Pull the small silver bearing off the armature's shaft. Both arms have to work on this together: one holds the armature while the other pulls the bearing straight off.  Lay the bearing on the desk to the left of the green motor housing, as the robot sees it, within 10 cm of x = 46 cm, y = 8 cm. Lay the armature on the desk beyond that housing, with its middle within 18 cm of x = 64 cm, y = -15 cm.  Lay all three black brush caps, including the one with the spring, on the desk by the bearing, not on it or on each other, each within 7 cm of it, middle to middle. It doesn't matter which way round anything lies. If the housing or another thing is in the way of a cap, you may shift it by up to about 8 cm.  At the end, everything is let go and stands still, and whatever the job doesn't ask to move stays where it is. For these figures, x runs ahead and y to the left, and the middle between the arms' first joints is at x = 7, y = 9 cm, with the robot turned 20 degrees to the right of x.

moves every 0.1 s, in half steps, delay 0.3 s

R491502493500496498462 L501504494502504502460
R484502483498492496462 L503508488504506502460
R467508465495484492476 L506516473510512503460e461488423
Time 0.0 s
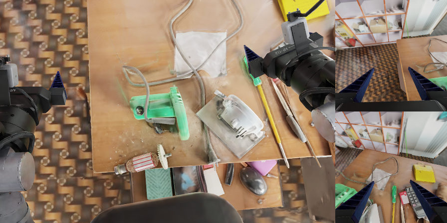C580 R559698331465558574591502542104e606668222 L427697310499559581600502500104e432693201

R455510452497478488494 L509522463514518505467e450478396
R465508463497482492500 L507526465506512503479
R465508463495482492500 L507522469508512503492
R458510454495478488500 L513518467514518505500e473468418
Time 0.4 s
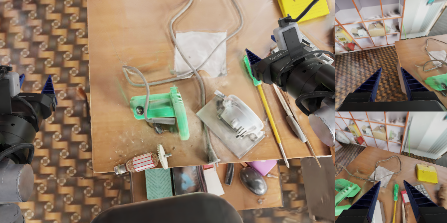C580 R555699328463560571588500547067e607667222 L428698309503554584600503495059e429692195

R453508452497478488500 L506528459510514505500e469462420
R453508452497478488500 L510528459510516505500
R449508450495476488500 L512528459512518505500
R454508454495478490500 L507530461510514505500
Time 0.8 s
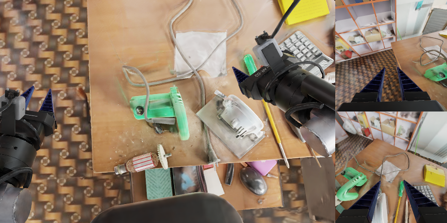C580 R546701318457566562579495561066e609665222 L430702301512545589598508483038e423686176

R453508452497476490500 L509530461510516503500
R451508448497474488500 L511528461510518505500
R454506454497478488500 L507532461509516505500
R454508454495478488500 L511530461510516503500
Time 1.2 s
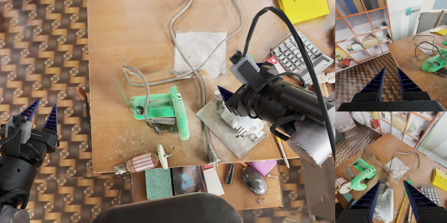C580 R537703308453571552568492573066e610664225 L433706293522536591595513472038e415676165

R449510448495476488500 L512532457512518505500
R453508452497476490500 L512532459510516505500
R453506452497476490500 L513528463510518505500
R449508450495476488500 L513526463512520505500
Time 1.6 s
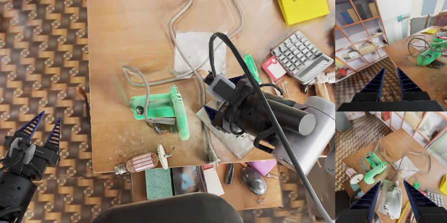C580 R527706297452577542554489583066e608664231 L435710286532527591591520463038e399662164

R452506454495478490500 L509526463511518507500
R452506454497478490500 L511526463511516507500
R449508450497476490500 L511526463514518505500
R452506452495476490500 L509526465512516503500
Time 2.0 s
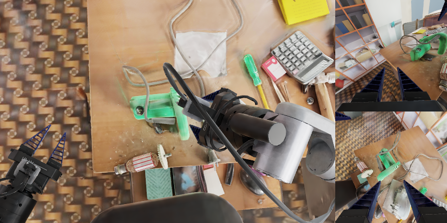C580 R518708287452582531539488591066e603666240 L437715278542520588584527453038e388653173

R454512454495476490500 L507526463512516505500
R452518452495474488500e451500557 L511526461515518507500
R458518460497478490500e459490554 L509526465510516505500
R461526465497478488500 L509524465512516505500
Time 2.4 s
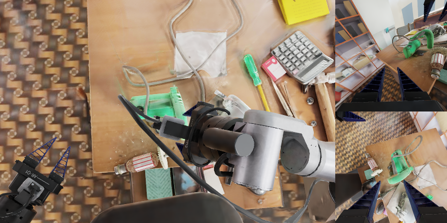C580 R508709278454587521523489597066e595669250 L440719271552513584577535447038e387654177

R457536464495476486500 L511524461514518505500
R461532469495478490500 L507524467510516505500
R466540475495478490500e459488536 L507524469512516505500
R464548477497478488500e457484538 L509522465514518505500
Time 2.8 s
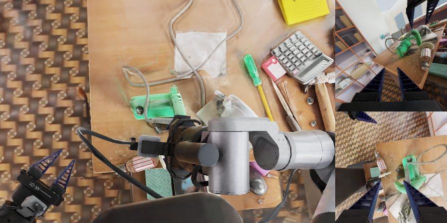C580 R499714269459591510505491599066e585669259 L442723263562506578568544442038e388659179

R468548481497480488500 L509524465512516505500
R481526488497488494500 L503514484506508503500
R487522491497490494500 L505512486504506504500
R483524489497488494500e475492516 L506512481506510503500
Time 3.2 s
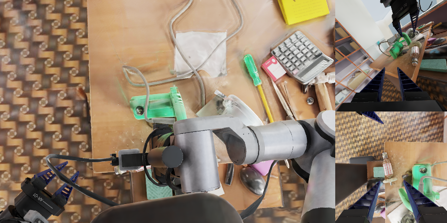C580 R492723264465594501489494599066e575669265 L444727256572501570560552438038e391664182

R481526490497490494500e476490518 L506514479506510503500
R486522495500492496500 L503510486506506501500
R487518493500492498500 L503508488504506502500
R491514495500494498500 L503508492504506502500
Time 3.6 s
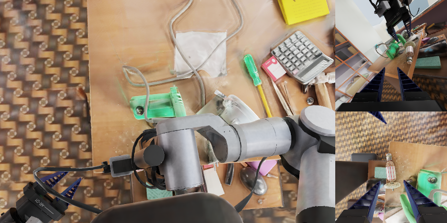C580 R488728261469595497481497598066e570669267 L445730252576499565555556437038e392667183

R494506497 L502504496
R494506499500496498500e491490511 L503504494
R492508499e489490511 L503504492502504502500
R492508499500496498500 L503506490
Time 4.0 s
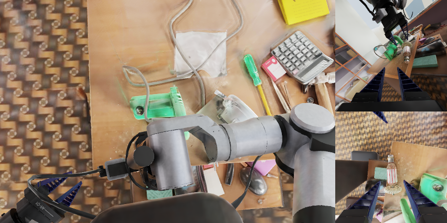C580 R487732260471596495476498597066e566669268 L445731250578498563552558437038e394669185

R493508495498496498500 L501506494504504502500
R494508497 L503504494
R496504498 L502504498
hold
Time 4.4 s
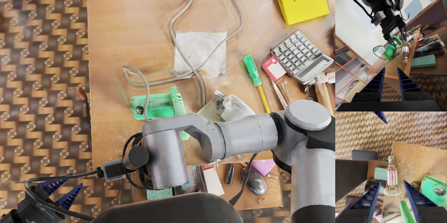C580 R485733260473596494474499596066e565668269 L446732248579497561550559437038e394670185

hold
hold
hold
hold
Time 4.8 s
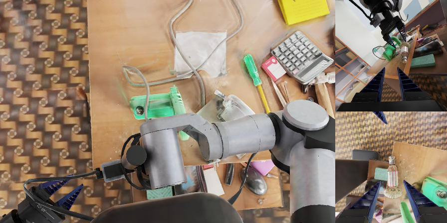C580 R485734259473596493473500596066e564668269 L446732248580497560550560437038e395671186

hold
R500510502
R500520502
R502536500
R502542500
R504538500
R502530500
R502526498
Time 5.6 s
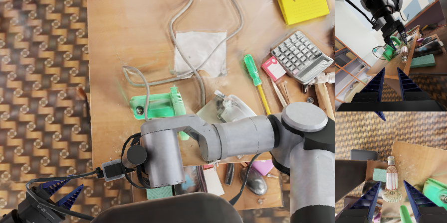C580 R484739260472596493473499596066e564669268 L446732248580497560549560437038e395671186

R502522498
R502518498
R502514500
R502514498
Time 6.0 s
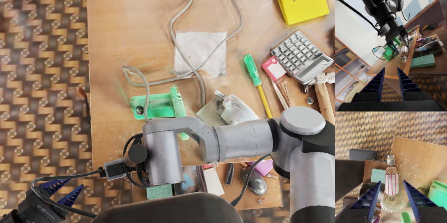C580 R485744260473596493473499596066e564671267 L446732248580497560549560437038e395671186

R502514498
R500514498
R500512500
R502506498500500498460
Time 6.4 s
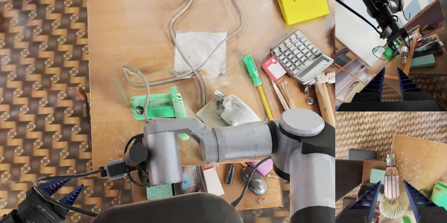C580 R485747260473596493473499596066e564672266 L446732248580497560549560437038e395671186

R502502498500500498460
R502500498500500500460
R502500500500500500462
R502500500500500500462
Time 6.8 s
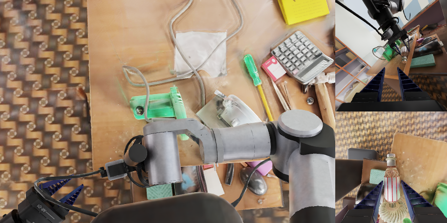C580 R485749260473596493473499596045e564673265 L446732248580497560549560437038e395671186

R502500500500500500462
R502500500
R502500500
R502500500
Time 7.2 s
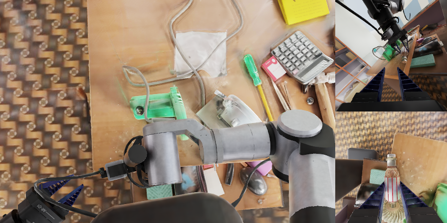C580 R485749260473596493472499596038e564673265 L446732248580497560549560437038e395671186

R500500500
R500492500 L502500502
R500482500 L504500504
R493466507500496504490 L509502507
R485454513503492506490 L513502511
R476462522507482511490 L519504514
R466476527507472515490 L524504518
R466484529507474515490 L524504518
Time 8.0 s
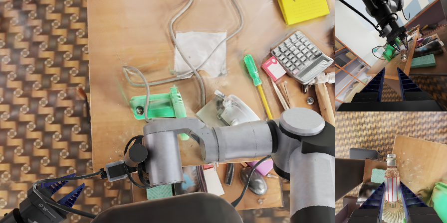C580 R485745260473596492470499596038e564671267 L447733249580497560549560437038e395671186

R470486529507480513490 L522504516
R478488520505484510490 L517502513
R482490518503488510490 L511502509
R481492516503490508490 L509502507
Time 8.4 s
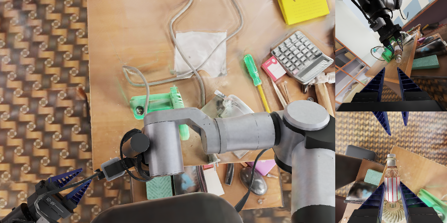C580 R479741264465593491454491588038e565668269 L452734252580497560549560437038e397673187

R485492515505492506490 L507502505
R485492511503492506490 L504502504
R485492509503492506490 L506500503
R491494511502496504490 L504500504
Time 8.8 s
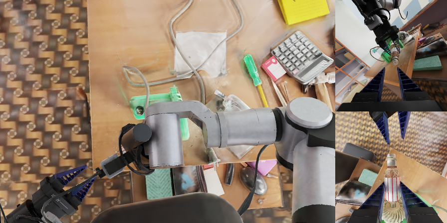C580 R476740267461592490447487583038e565667270 L454734254580497560549560437038e397674188

R491492509503494506490 L504500504
R489492511503494506490 L504502504
R489494509 L504500502
R493494507
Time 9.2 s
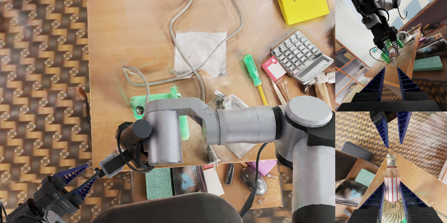C580 R474739268459591489443484580038e565666271 L455734254580497560549560437038e398674188

R494494503
R494494503
R494494503
R494494503
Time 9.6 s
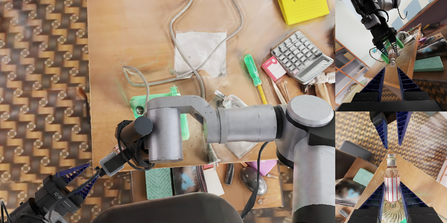C580 R473739269458590489441483579038e565666271 L455734255580497560550560437038e398674188

R494494503
R494496501
R496498500
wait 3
L504500504
L509500507
L515500513
L520500516
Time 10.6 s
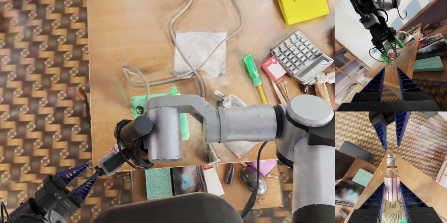C580 R473738270458590489441482579038e565666271 L455735255580497560549560437038e398674188

L520498516500500502500
L515498513
L507496507500502500462
L502498502500500500462
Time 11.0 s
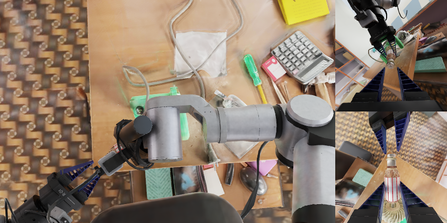C580 R473738270458590489441482579038e565666271 L458735257580498560549560437038e398675189

L500498502500500500476
L500498500500500498480
L500498500500500498480
L502500502500500500480
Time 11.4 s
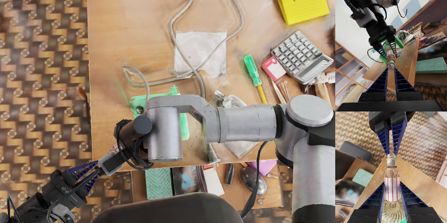C580 R473738270458590489441482579038e565666271 L460735258580499560549560437020e398675189

L498500498
L493500495
L489500491
L487502491
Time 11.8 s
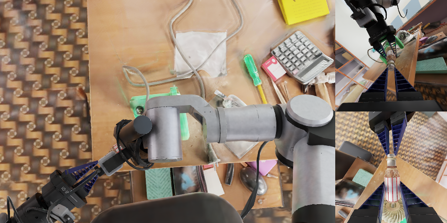C580 R472738270458590489441482579038e565666271 L459735258580498560549560437020e398675189

R504502504 L487502493
R504502504 L487504493
L489500493
L489500493
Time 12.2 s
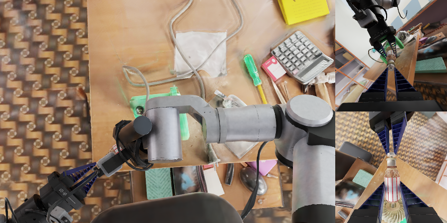C580 R472738269457590489441482579038e565666271 L458735257580498560549560437020e398674188

L493500495
hold
hold
hold
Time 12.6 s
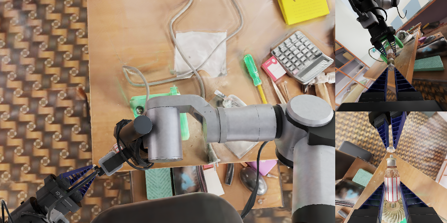C580 R472738270458590489441482579038e565666271 L456735255580498560549560437020e397674188

hold
R494488501498502500490
R490478503498508500490
R477456510498516502490 L500500504496498500490
R471440511498522502490 L501502506492496501490
R473448508498518502490 L501500506494496501490
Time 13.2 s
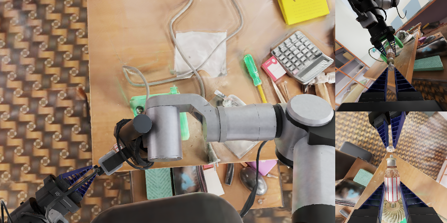C580 R472737270458590489443483580038e564665272 L456735255580498560549560437020e397674188

R475448508498518502490 L501500510490494503490
R473442512496524500490 L501500516482488506490
R467434515498522502490 L505496514482488504490
R476438524498526502490 L507496515478488504490
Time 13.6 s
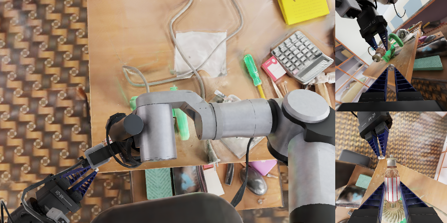C580 R468727272456590494456484588038e561663274 L456736256578503562549558435020e396672186

R481438532496530502490 L504500520474484506490
R486456525498522502490 L505494516482488504490
R495466537498524500490 L509496513480490504490
R507466554496530500490 L504500520474486506490
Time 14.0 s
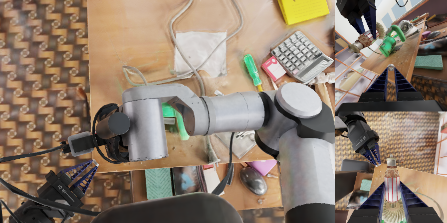C580 R464715277455589500474487596038e556660276 L456737260571517568553550432020e392666182

R502472544498522502490 L505494514482490504490
R512486545498520500490 L507494511484490503490
R523490558496526500490 L503500516480486506490
R526490566496528500490 L508496517482488506490
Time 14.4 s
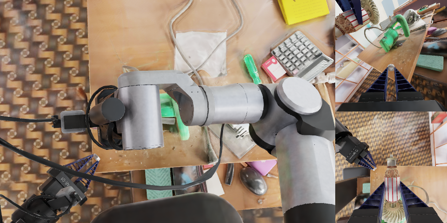C580 R463707285455589507492489599038e554657278 L456737263564531570558541429020e390661179

R526494562496526500490 L505496516482490506490
R528496564496526500490 L505496516480488504490
R530494568496526500490 L506496518480488504490
R530494566496526500490 L506496518480486504490
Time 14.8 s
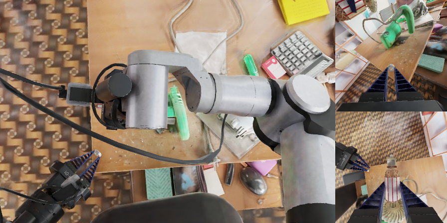C580 R468705295456589512509491599038e556655279 L456738266556544570562534429020e391661175

R528494570498528500490 L506496518480486506490
R528494568498526500490 L506496518480488506490
R528494568496526500490 L504496518480488506490
R530494570496528500490 L504494522480488506490
